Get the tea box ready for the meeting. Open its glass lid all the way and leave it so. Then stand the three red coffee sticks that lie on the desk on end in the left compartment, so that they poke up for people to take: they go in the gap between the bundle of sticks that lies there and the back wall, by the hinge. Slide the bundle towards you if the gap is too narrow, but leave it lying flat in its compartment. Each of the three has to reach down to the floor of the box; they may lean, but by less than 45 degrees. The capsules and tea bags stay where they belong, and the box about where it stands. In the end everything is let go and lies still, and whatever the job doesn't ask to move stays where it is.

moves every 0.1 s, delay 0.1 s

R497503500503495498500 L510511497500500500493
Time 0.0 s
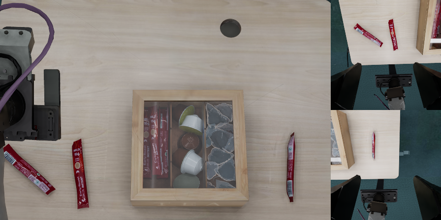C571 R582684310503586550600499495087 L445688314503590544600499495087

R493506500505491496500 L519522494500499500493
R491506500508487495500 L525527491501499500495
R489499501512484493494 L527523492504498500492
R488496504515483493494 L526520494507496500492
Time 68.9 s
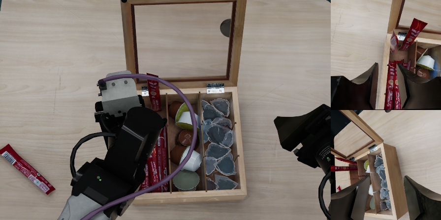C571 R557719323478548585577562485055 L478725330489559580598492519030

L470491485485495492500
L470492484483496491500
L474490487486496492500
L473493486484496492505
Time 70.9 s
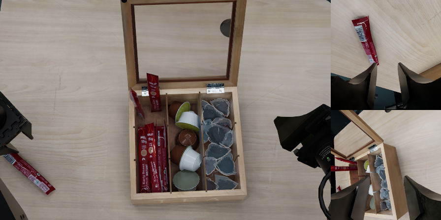C571 R557719323478548585577562485055 L426746322506600506571491570035

L496504481484498492500
L501500480485499492500
L502496483487500492500
L500497484487499493500
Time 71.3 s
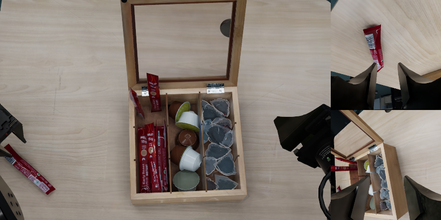C571 R557719323478548585577562485055 L422751321510599498567495574035

L501498482487499492500
L502496481487499493500
L503495483488500493500
L503494483488500493500
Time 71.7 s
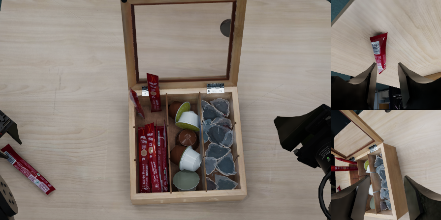C571 R557719323478548585577562485055 L419754320513599493565497576035

L503495483488500493500
L505493482489500493500
L507491482490501494500
L509489483491501494500
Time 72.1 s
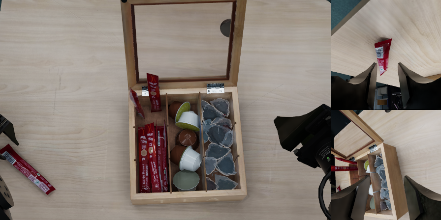C571 R557719323478548585577562485055 L417755320515598490563498577035

L509488484491502495500
L509488485492502495500
L509489485492502495500
L510491485492501495500
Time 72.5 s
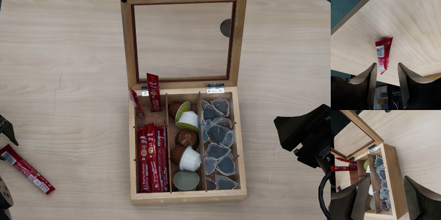C571 R557719323478548585577562485055 L417754320516598490564498577035

L509493485492501495500
L508494487493501496500
L507495490495501497500
L505496493497500498500
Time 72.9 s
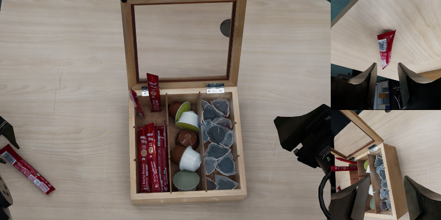C571 R557719323478548585577562485055 L419753317519597484565500576035

L503498497
L502499499
hold
hold
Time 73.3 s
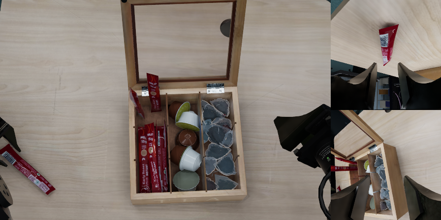C571 R557719323478548585577562485055 L420752316520596483565500576035

hold
L500510500
L500518500
L500524499
L499524500
L498524502
L498523504
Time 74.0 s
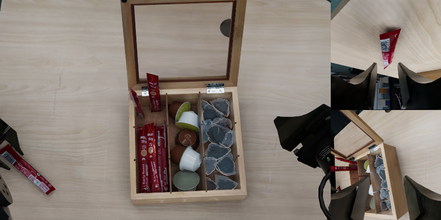C571 R557719323478548585577562485055 L420756315521596482565501576035

L498522503
L498521503
L498519502
L498519502
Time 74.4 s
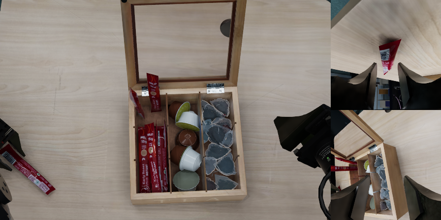C571 R557719323478548585577562485055 L420760315520596482565501576035

L499519502
L499517501
L499514501501500501495
L499511501501500501495
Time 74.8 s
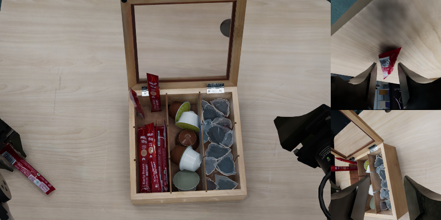C571 R557719323478548585577562485055 L420762315520596482565501576034

L499510501501500501494
L499510501501500500494
L499510501501500500494
L499508500500500500494
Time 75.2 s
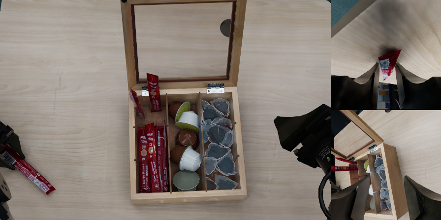C571 R557719323478548585577562485055 L420763315520596483565500576025

L499505500500500500494
L499505500500500501494
L498505499500500501494
L498505499499500501494
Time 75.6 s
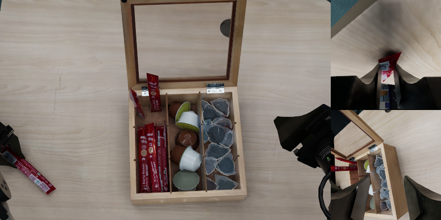C571 R557719323478548585577562485055 L420763316521596484564499577019

L498505498499500501494
L498505499499500501495
L498505498499500501507
L498505498
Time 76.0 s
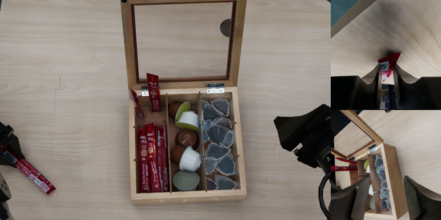C571 R557719323478548585577562485055 L420763316521596484564499577018

L498505498
L498505498
L498505498
L498505498
L498505498
L498505498
L497505498
L498505498
L498505498
L498505498
L497505498
L497505498
L498488498
L498472498
L504454500503502503500
L510437503508504505500
L520423508515507509500
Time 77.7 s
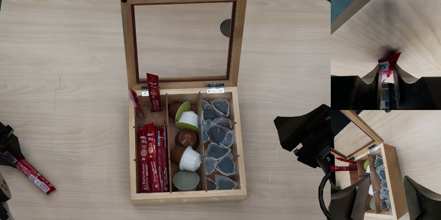C571 R557719323478548585577562485055 L421760315521596484564499577018

L528416511520510511500
L535419510522511511500
L537427505520510510500
L535433503519509510500
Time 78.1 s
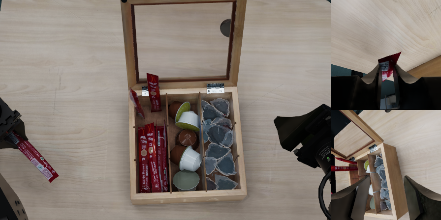C571 R557719323478548585577562485055 L430738322509599506575490566018

L535435504520508510500
L535438504521507510500
L534439505522507511500
L534444506523506511500
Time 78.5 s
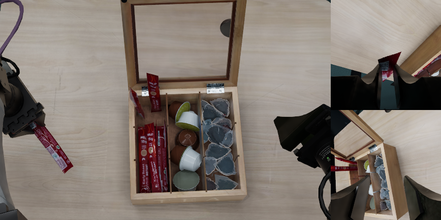C571 R557719323478548585577562485055 L442723325502597523583486553018

L534447508525506511500
L534451510527505511500
L534455512529505511500
L521464511524502508500
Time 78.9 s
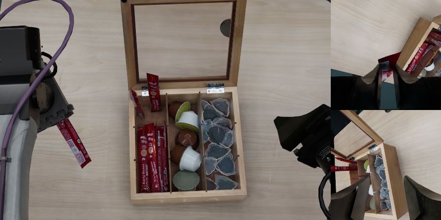C571 R557719323478548585577562485055 L455713326496592539591487540018

L521466514525502507500
L525465515527502507500
L535465515531504508500
L541463515534506508500
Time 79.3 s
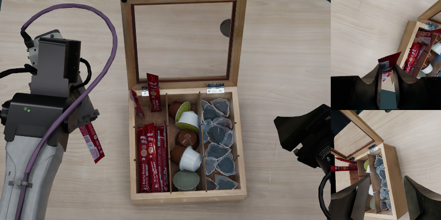C571 R557719323478548585577562485055 L465711327493585552595490529018

L539464517536504507500
L538464520536504506500
L524464520530500502500
L525462520531500501500
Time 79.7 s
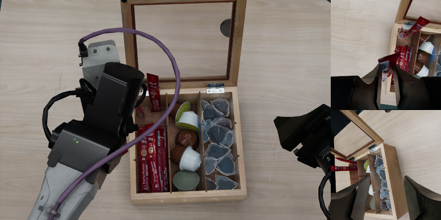C571 R557719323478548585577562485055 L480712328493573568599497514018

L529460519533501501500
L525462514529501500500
L528461517529503500500
L527460521530502499500
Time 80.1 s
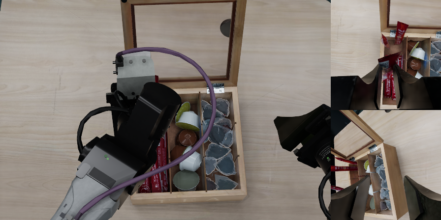C571 R557719323478548585577562485055 L488713330493561579600502508018

L524462519528502499500
L521468523524501497500
L513472528520499496500
L510477529517499496500
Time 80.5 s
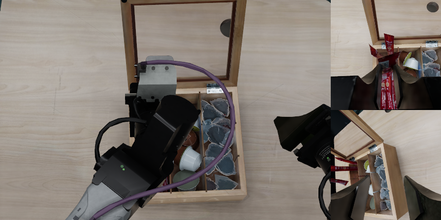C571 R557719323478548585577562485055 L494712335495548587600505503018

L508477523514499496500
L505476520513498495500
L502475519512497494500
L500477519511497494500
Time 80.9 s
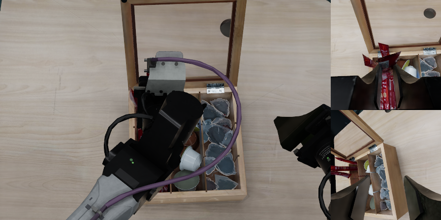C571 R557719323478548585577562485055 L497714339497545589600506501018

L499478518510497494500
L499479517509498494500
L501479516509498494500
L501480516509499494500
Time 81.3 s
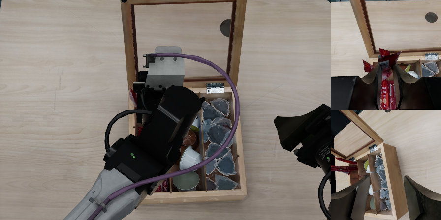C571 R557719323478548585577562485055 L496715342495544590600506502018

L502478513509499494500
L502477511509499494500
L503475509509499494500
L503476508508499494500
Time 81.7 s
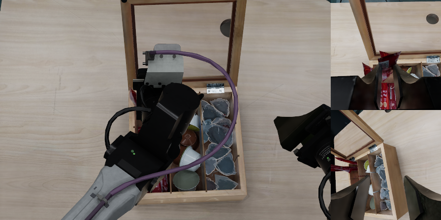C571 R557719323478548585577562485055 L496716343495543590600506503018

L502476508508499495500
L502476508508499495500
L502478507507499495500
L501480506506499496500
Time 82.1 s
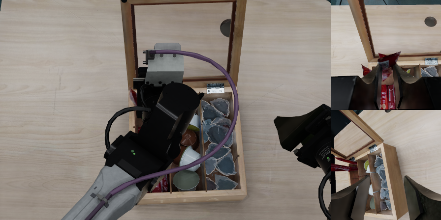C571 R557719323478548585577562485055 L496714344496541591600505503018

L500483504505499496500
L499485502504499497500
L499487501503499498500
L499488500
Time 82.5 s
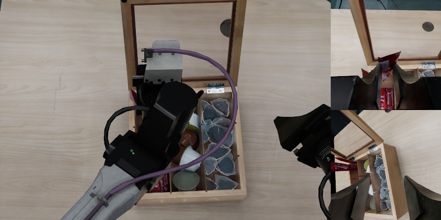C571 R557719323478548585577562485055 L496713345496539592600503503018

L500490500
L499494500
hold
hold
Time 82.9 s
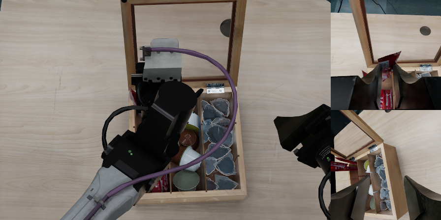C571 R557719323478548585577562485055 L496710345497536593600501503018

hold
hold
hold
hold
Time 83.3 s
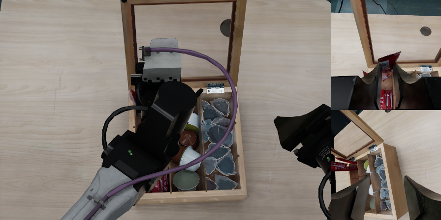C571 R557719323478548585577562485055 L496710345496536593600501504018

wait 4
L500517500
L500532500
L500542500
L500550500
L502547502
L502543503
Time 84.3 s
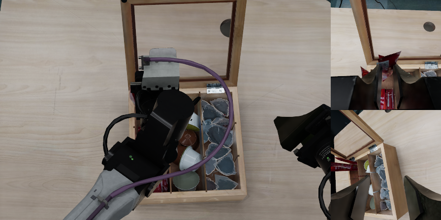C571 R557719323478548585577562485055 L496720345496537593600502504018

L502537503
L502531502
L501526502
L500525500
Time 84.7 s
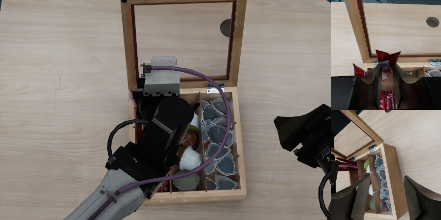C571 R557719323478548585577562485055 L496726345496536593600501504018

L500525500
L499527499
L499529499
L498529498
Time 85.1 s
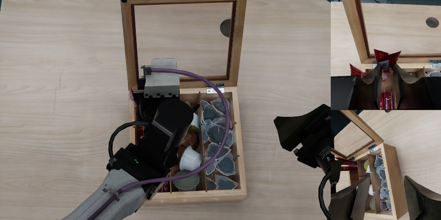C571 R557719323478548585577562485055 L496728346496535594600500504018

L498528498
L498525498
L498522498
L498520498
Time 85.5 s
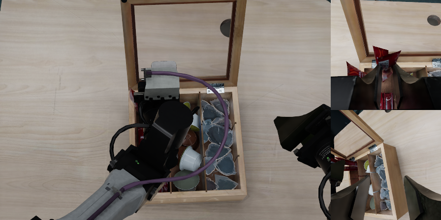C571 R557719323478548585577562485055 L496730346496535594600500504018

L498520498
L498520498
L498517498
L499509498
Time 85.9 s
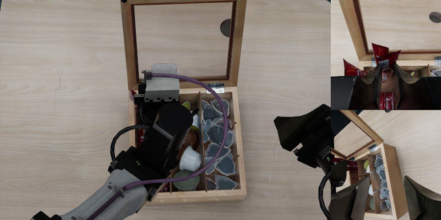C571 R557719323478548585577562485055 L496734345496537593600502504018

L500502500
hold
hold
hold
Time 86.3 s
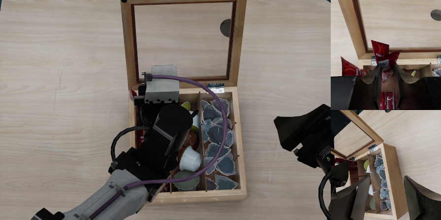C571 R557719323478548585577562485055 L496735345496536593600501504018

L499502499
L499502499
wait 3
L500501500499500500515
L500501500499500500515
L500501500499500500510
hold
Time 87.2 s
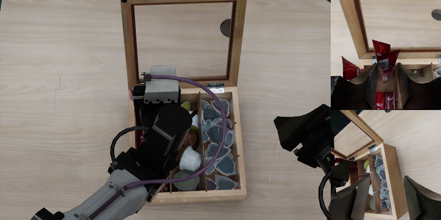C571 R557719323478548585577562485055 L496735345496536593600501504033

L501495487
L501490475
L500479461
L500465454
L486464460500496493505
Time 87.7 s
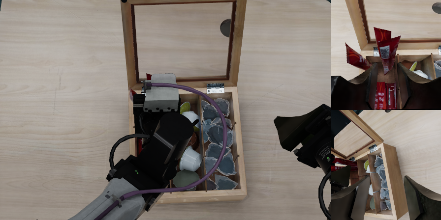C571 R557719323478548585577562485055 L496731337497537593600501503033

L470475467497493490505
L467491475494492492500
L461499480492491490505
L460502483491492487505
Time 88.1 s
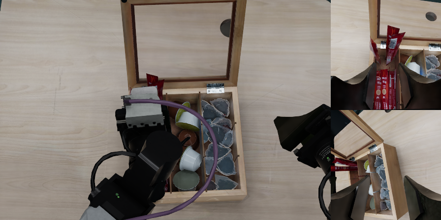C571 R557719323478548585577562485055 L489723330494538592599491510039

L467502485493494487500
L469500484493495485505
L471500484493497483505
L474501485493497486500
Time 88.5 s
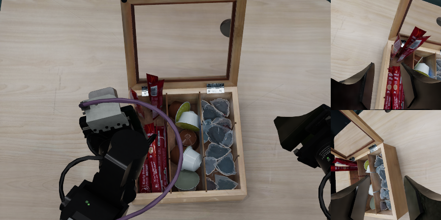C571 R557719323478548585577562485055 L475722327490543590595478521046

L474499484494497484505
L475500483493498483505
L478501485494498485500
L479500484494499484505
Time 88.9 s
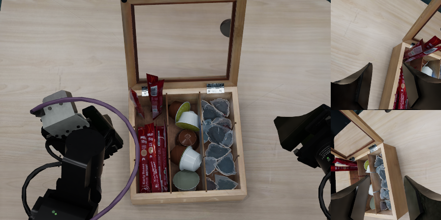C571 R557719323478548585577562485055 L462721325487547587588465532051

L483501485494501484505
L481499485494500485500
L494497488496502488500
L500495489498504489505
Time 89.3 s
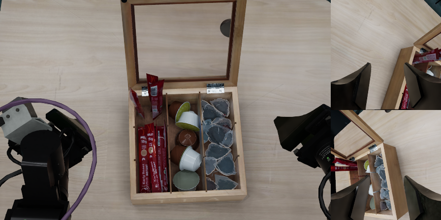C571 R557719323478548585577562485055 L453723321488554583581457540055

L500491492499503490505
L495488493500501491500
L498486494501502492500
L500484496502502493500
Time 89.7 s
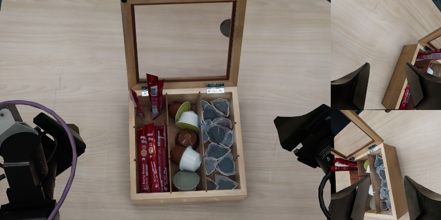C571 R557719323478548585577562485055 L450725319491559580577453543060

L500482498503503493500
L500480499504502494500
L499480499504502494500
L501481499503503495500
